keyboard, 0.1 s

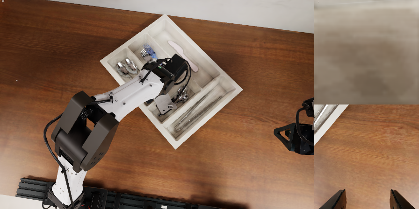R 343 540 70, -27 91 32, 96 28 -2, 38. L -24 724 260, -20 94 27, -79 1 -61, 17. Camera 747, 0 96 27, 100 0 0

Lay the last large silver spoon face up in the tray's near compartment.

L> x17
